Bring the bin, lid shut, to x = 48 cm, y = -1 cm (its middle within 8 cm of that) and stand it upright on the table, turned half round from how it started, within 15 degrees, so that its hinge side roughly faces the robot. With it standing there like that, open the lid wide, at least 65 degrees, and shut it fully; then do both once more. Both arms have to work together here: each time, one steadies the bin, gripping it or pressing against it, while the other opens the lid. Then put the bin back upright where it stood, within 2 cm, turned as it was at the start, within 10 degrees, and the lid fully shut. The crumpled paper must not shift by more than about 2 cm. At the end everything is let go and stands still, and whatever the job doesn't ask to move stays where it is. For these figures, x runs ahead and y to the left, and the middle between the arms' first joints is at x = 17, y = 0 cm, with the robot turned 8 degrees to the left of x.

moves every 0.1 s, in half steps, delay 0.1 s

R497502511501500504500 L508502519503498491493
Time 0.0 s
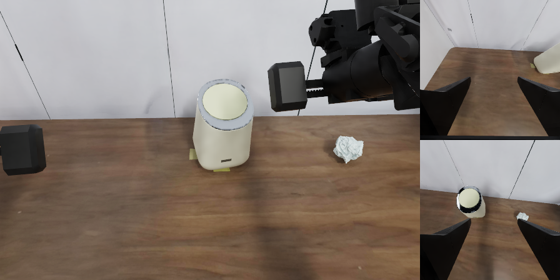C543 R540570354488568572599501516086 L419582333491565576599499512086

R492504523502500506500 L517504537505496484493
R488510541501500510500 L534508565510492470486
R483512553502500514500 L546510582513490460487
R483516560503500516500 L558516593513490452480
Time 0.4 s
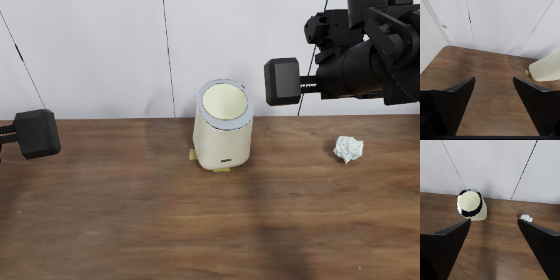C543 R538572361484567572599507516086 L424584345498561579597481517060

R483520560503500516500 L564518593510490449490
R483520560503498516500 L569522590507492448478
R483520560503498518500 L575524588507492448491
R484524557503498518500 L579526581505492446476
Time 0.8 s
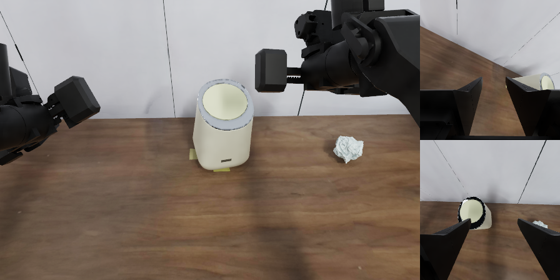C543 R534576373476563573597518516086 L438589363512554583583448522027

R484524557503500516500 L583530575502494445491
R485528555501498516500 L588532569500496446482
R485528553501498516500 L591534564498496444500
R484530549501498516500 L595536557495498443489
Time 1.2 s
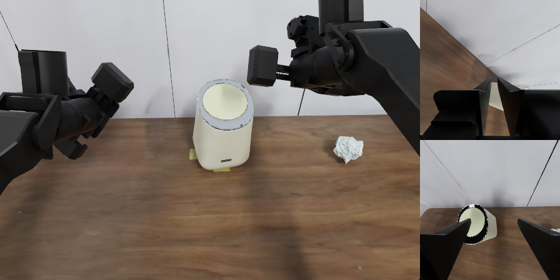C543 R531582384468559574594529517086 L456596377526547584557422526002

R480534546501496516500 L597536550493498442500
R476536539499494517500 L600536541490500440500
R470540532497494518500 L600534532488500441500
R467536514494494514500 L572520518489500451500
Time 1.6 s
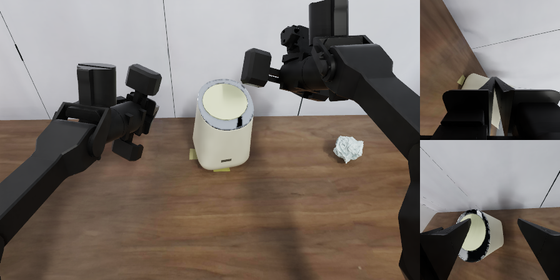C543 R527590392460556573590540519086 L475603386541538583521408532000

R466528498493492511500 L546508507491498465500
R479514494495494504500 L521500500497500482500
R493504498 L508498500498500494500
hold
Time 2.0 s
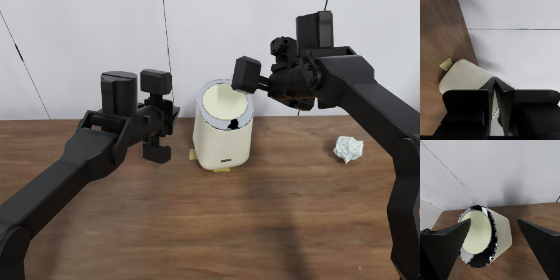C543 R522594392455557569587545520086 L481605387546534582505407536000

hold
hold
hold
R489508499 L511502501501502496500
R480514496498496501500 L520502502500502492500
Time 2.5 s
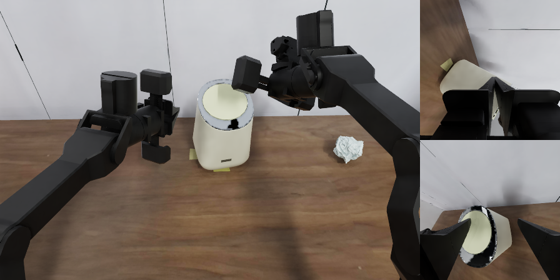C543 R522594392455557569587545520086 L481604387546534582505407536000

R473522494494494500500 L528502502497502489500
R472522496494494500500 L532504503497504489500
R476518497496496501500 L528502502499504490500
R480516496496496501500 L521500502500504492500
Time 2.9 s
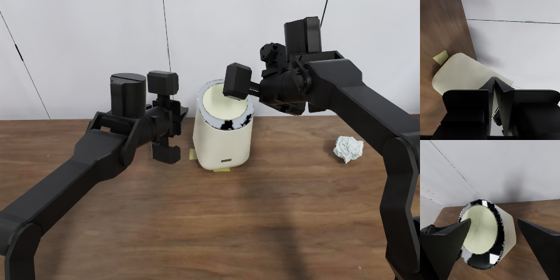C543 R517598391453559566587545522086 L487605387550532581500407537000

R487510498 L513502502498502494500
R491510499498498499500 L511500501
R482508501 L520500504498500494500
R472508504500496500500 L530502510498500492500
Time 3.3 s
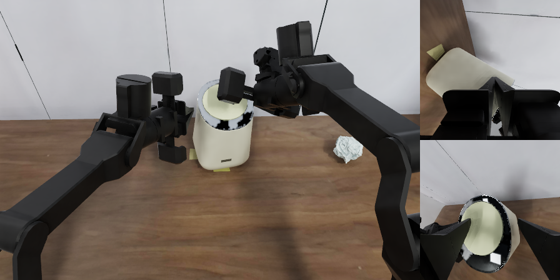C543 R513600390451560564586545523086 L490605388552530580496407537000

R475506501 L528500508498500494500
R478502496 L527500500
R479496492 L523496493
R483492493 L520490492
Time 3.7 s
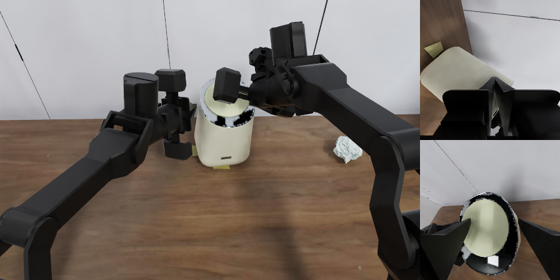C543 R513601392455560566588543521086 L491605391549530582493407537000

R483484493497494503500 L520482492499506498500
R483474493499494502500 L519474492499506498500
R481478493 L519478492499506498500
R481490493 L519490492
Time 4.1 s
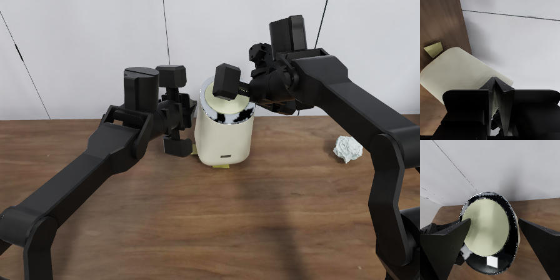C543 R513598392455561565588543520087 L491603391549531582493408538000

R483494493 L519498492
R483496493 L520498490501506498500
R484496495 L520496490501506498500
R484496495 L519498492
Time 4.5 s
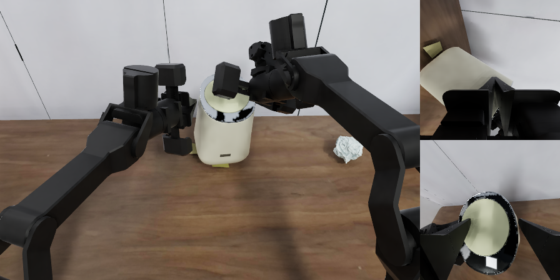C543 R513598392455561565588543520087 L491602391549530582493408538000

R481494493 L519496492
R481492493 L519494492
R483494493 L519496492
R484496495 L520498492500506500500
R479490479 L521494479500508500500
R474486464501496502500 L519488467500508500500
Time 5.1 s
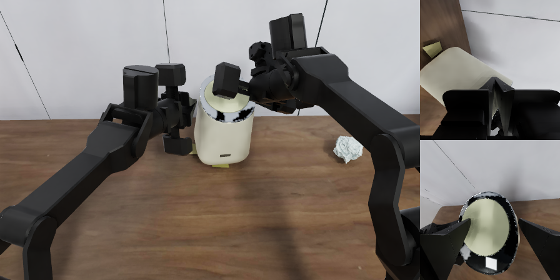C543 R513598391455562565588543520087 L491602390549531582493408539000

R473488446498498501500 L512490450500510500500
R474490435 L510494443501512502500
R474498422498496501500 L506498431499514502500
R475500411498498499500 L505502421499516502500
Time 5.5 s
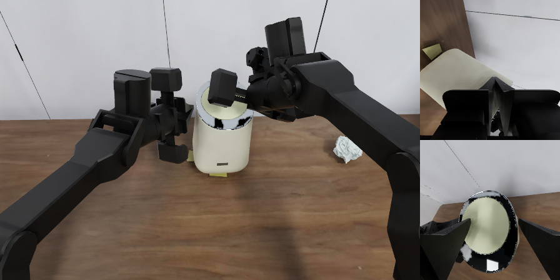C543 R511597379457563565589541519087 L489601381551532580496408539000

R473500406 L504504417499516502500
R471498406500498500500 L505500419501514502500
R472498408498500501500 L505500419501512502500
R473496410498500499500 L505500419500512500500
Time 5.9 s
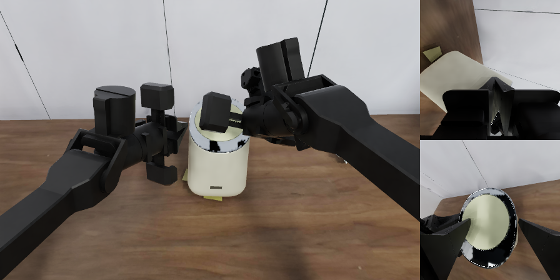C543 R508597361461565565591539516087 L486601366555533577500408540000

R475498409 L503500420500512500500
R476500409500498500500 L505500419500512500500
R476500409500498500500 L503500422501512502500
R477498411498498499500 L503500422501510502500
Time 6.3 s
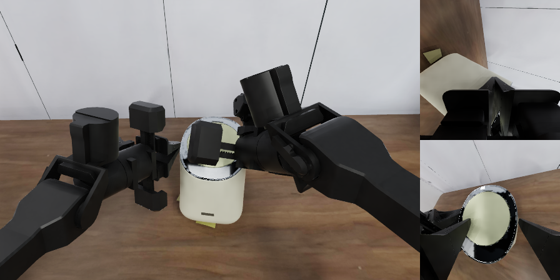C543 R506597346463567565592536515087 L484601354557534575502408540000

R475498411498496499500 L503500422501510502500
R475498411498496499500 L503498422502510499500
R477500423496496499500 L504498432502510499500
R480500433 L505498440500510500500
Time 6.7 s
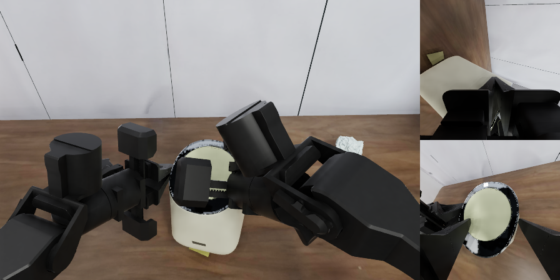C543 R502597328465569564593533515087 L482602340559535573505408539000

R484498448498496501500 L506496452500510500500
R488496462 L507496462502510499500
R492494480 L509496476502508499500
R491496492 L510496486
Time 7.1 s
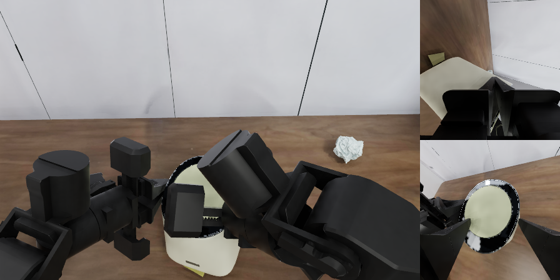C543 R501597319466570563593532515087 L481602332560535572507408539000

R491498499 L512496490
R493498498 L512494490
R493496498 L512496492
R491496499 L510494493
R494496500 L510492493
R494496500 L512494492
R493496498 L512496492
R491496499 L512494490
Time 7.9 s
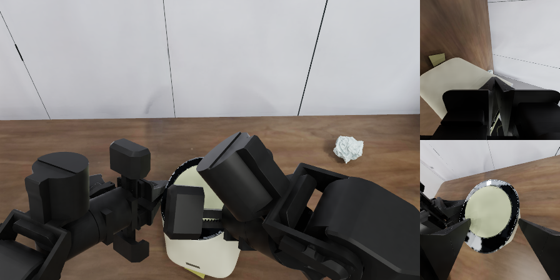C543 R501597319466570563593532515087 L481602332560535572507408539000

R491496499 L512494490
R493504496505498503500 L512500490506506498500
R493512496509498501500 L512506490510506497500
R493516496511496501500 L512508490513506496500
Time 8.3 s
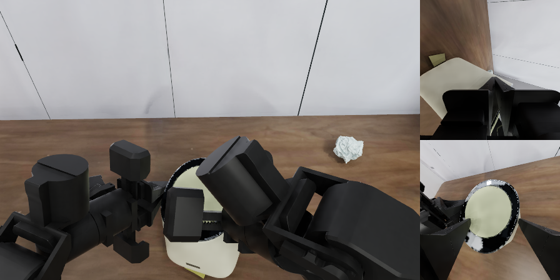C543 R501598319466569564594532516087 L481603332560534572507408537000

R492514494511494503500 L512508490513506496500
R493512496507496502500 L512508490508506498500
R493508496 L512508490504506499500
R501508496 L505502494
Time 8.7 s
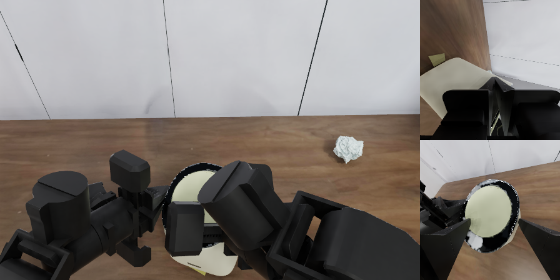C543 R501601318465564568593530519087 L481605332560528575506405531000

R508510493 L498500499500506500500
R508510493 L496498499499506498500
R506510494 L496498499
R503506495
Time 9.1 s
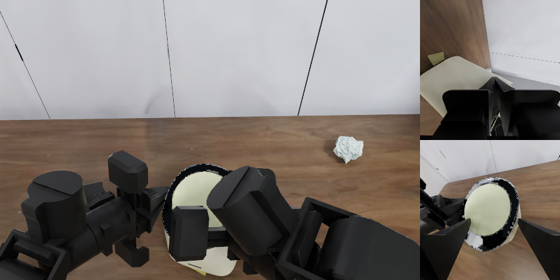C543 R501603317462564567592532521087 L481605331564527572507405530000

R501502498
hold
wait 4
R502492499501498502500 L494500502500496500500
R504482499499496504500 L487498506500494500500
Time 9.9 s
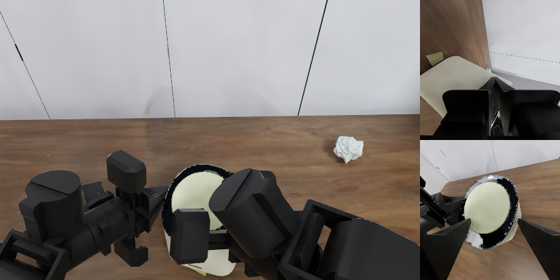C543 R501603317462564567592533521087 L481605331564527572506405530000

R515472493502498508500 L477502513498490501500
R526468488504500507500 L470506519496488501500
R526464503505494484500 L474478496503488497500
R523458520503484463500 L475452472511488495500
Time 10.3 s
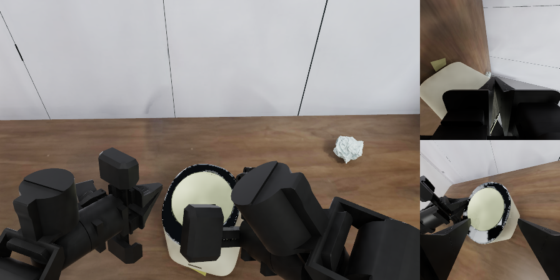C543 R505597316461563567592532524087 L476604333559527576504405531000

R509458529501474456500 L494442445514498492500
R497464530500468458500 L512446429514508492500
R483470528497464463500 L533468417513520494500
R477472528495462470500 L545488413511526497500
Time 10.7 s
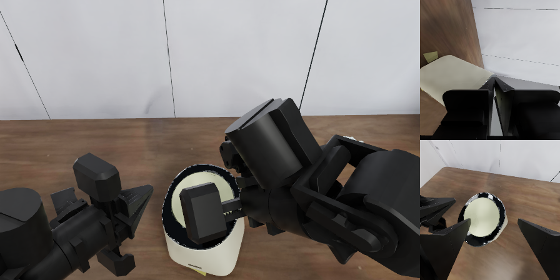C543 R506590321466573560591508541087 L477594322561517577500402522000

R471476528494460475500 L552512411509532501500
R469480528494460479500 L554520410510536505500
R463490530490458482500 L553540419512536513500
R459496531488456487500 L549552429515534516500
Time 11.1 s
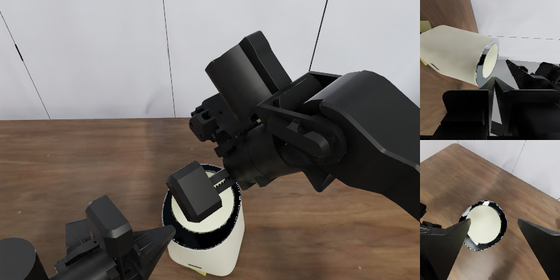C543 R499586328464582544575497567087 L488597302579513560507401513000

R455510537484452490500 L543568449522530525500
R453520539481450493500 L540574465530526529500
R460542527473452494500 L529562498535516527500
R469556509467454495500 L519546521539508524500
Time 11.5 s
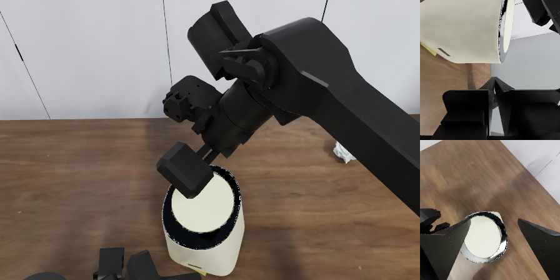C543 R490591335458589518548505587087 L496610295586519547525404492000

R487546491474470496500 L506518534527498515500
R500526479480486498500 L502500533517494507500
R502508485491496499500 L502494520505494503500
R501504496 L500498508
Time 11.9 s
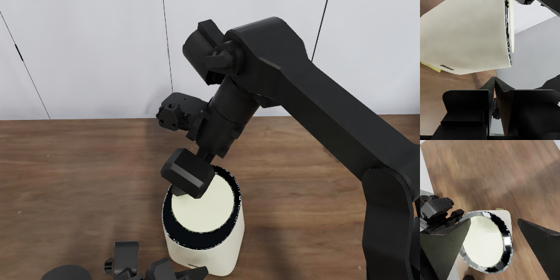C543 R489597332458591499536518592087 L497612300584518550532408479000

hold
hold
hold
hold
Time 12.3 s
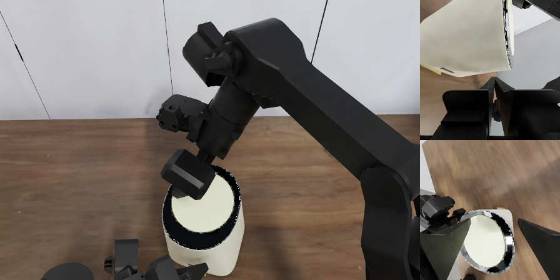C543 R489597332458591498536518591087 L497612301584518551533408479000

R501504498499498498500 L501500502
R503510495 L499496504499500498500
R502512493499498496500 L500496506
R502510493 L500496506
R501508491499496498500 L502496508500498500500
R500508487499494498500 L503496510
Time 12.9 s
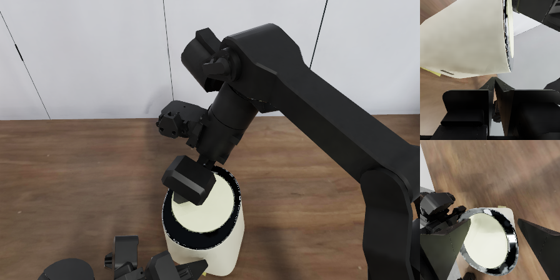C543 R489600330460592497535518592087 L497612302584518551532408479000

R499504490 L501496510
R499504490 L499498511
R503502495498506499500 L493498511501496498500
R507502496497512497500 L485496513501492496500
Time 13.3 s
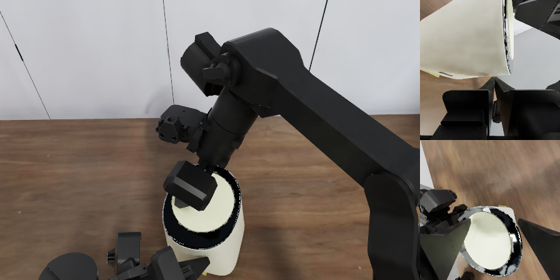C543 R489600330460592497534517593087 L497611303584518551532407480000

R511502501494520495500 L474498512498490494500
R512502505494526494500 L468498512498488494500
R511502503492534494500 L462498518500484492500
R513502502491540492500 L458500521500482492500
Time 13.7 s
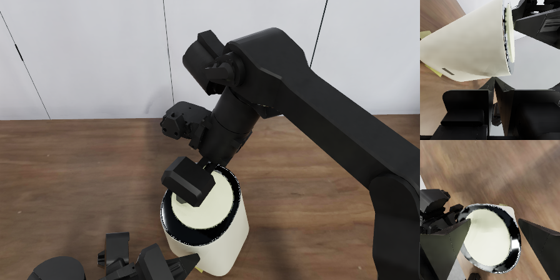C543 R492600331464593502548517586087 L493611305582515555530406482000

R514502498489542493500 L458498527500482492500
R513500496488542495500 L461498531500482492500
R511500495489542497500 L466496531498484492500
R508502493489542499500 L468498533498484494500
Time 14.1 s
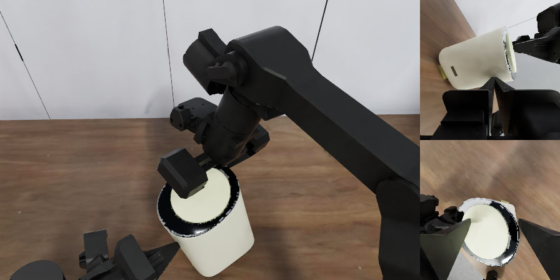C543 R496600332471595508573517567087 L485611310575511565526404486000

R506500492489542499500 L473498533496484495500
R506500492490542501500 L477498534496486495500
R505502490490542501500 L482498537496488493500
R503502489488540502500 L486498536496490495500
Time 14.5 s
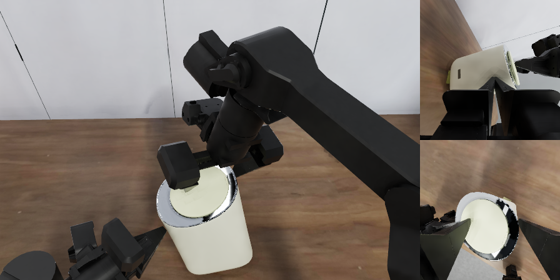C543 R499600331476596511591518537087 L479611318567510573523403492000

R499502490489540503500 L490498536496492495500
R499502490490540503500 L492498536496494495500
R497502490491542505500 L497496537498496492500
R497502489489542505500 L500496535498496492500
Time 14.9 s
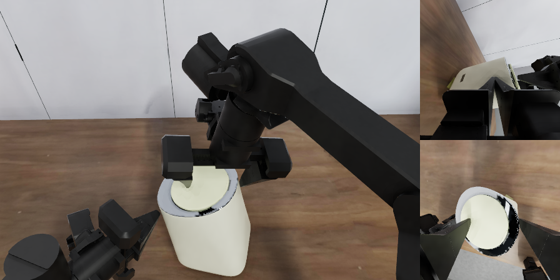C543 R501600330479597513597519512087 L476611325563510577521402495000

R495502489489542505500 L505498536498498494500
R495502489491542505500 L509498535498500494500
R495500489492542507500 L510496534498500494500
R493502492490542507500 L514496531498502494500
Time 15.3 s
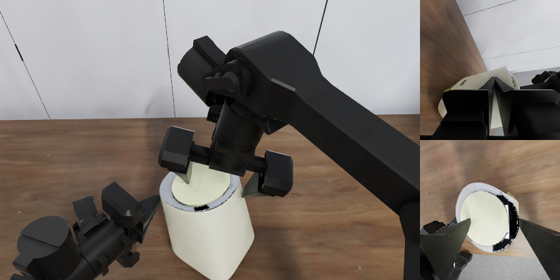C543 R501600328481597514596521481087 L476611333560508579517401498000

R492502494490542509500 L518498530498502494500
R492502494490542509500 L519496530500502492500
R492502494488540510500 L520498525498504492500
R493502496486540510500 L519498521498506494500
